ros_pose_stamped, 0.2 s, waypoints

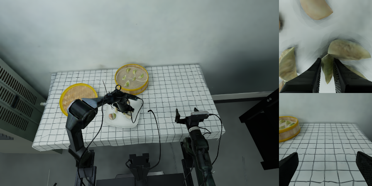R 179 -295 158, 96 -2 -27, -2 -100 1, 99. L 269 70 24, 5 -3 -100, -41 -91 1, 19. Camera -176 -9 916, 55 -3 -83, -8 -100 -2
right_pose: {position: {x: 0.1792, y: -0.2945, z: 0.1578}, orientation: {x: 0.797, y: -0.004, z: 0.604, w: 0.012}}
right_gripper: {position: 0.0994}
left_pose: {position: {x: 0.2694, y: 0.0697, z: 0.0235}, orientation: {x: 0.977, y: -0.212, z: 0.027, w: 0.010}}
left_gripper: {position: 0.0186}

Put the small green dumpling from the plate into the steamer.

right_pose: {position: {x: 0.1792, y: -0.2945, z: 0.1580}, orientation: {x: 0.797, y: -0.004, z: 0.604, w: 0.012}}
left_pose: {position: {x: 0.2694, y: 0.0697, z: 0.0635}, orientation: {x: 0.977, y: -0.212, z: 0.028, w: 0.011}}
left_gripper: {position: 0.0135}
